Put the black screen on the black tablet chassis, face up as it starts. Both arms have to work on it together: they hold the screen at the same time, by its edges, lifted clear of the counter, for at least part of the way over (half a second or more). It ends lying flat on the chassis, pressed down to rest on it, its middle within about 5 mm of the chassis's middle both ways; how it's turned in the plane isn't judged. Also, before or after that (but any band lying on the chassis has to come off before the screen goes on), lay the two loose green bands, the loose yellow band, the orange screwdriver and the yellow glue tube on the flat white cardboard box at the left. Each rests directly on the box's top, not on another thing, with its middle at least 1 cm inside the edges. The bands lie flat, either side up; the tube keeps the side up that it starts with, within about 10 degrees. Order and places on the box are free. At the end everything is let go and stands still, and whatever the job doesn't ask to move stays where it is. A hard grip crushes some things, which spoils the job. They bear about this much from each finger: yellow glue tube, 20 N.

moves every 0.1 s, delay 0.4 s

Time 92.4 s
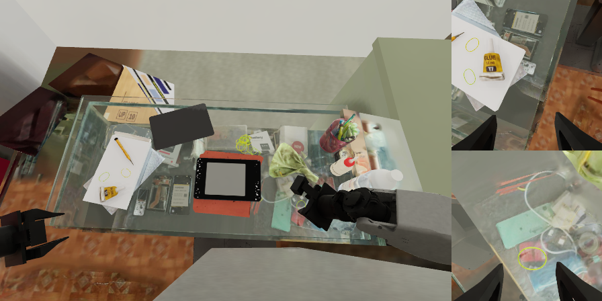C569 R559669271474595515557502582048e669584222 L406641254541587529526520406053e368503180 E500569

R499505502499500500493
R499505502
R497505502
R497505502e498500509
R498504502e499498511
R499501506
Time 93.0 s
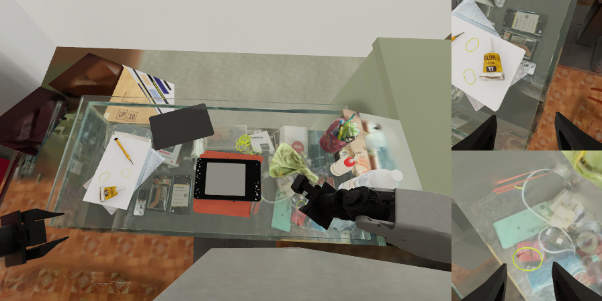C569 R560670271475596515557502582041e668584222 L406641254541587529526520406053e368503180 E500569

R499500509
R500500500
R500500500
hold
hold
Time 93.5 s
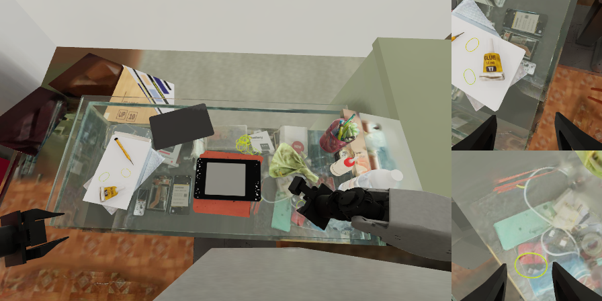C569 R560673271475596514557503582041e668585225 L406641254541587529526520406053e368503180 E500569

R499501501
R498503501
R498504501
R497504499
R498505499e499498508
R500505500e499497509
R500500500
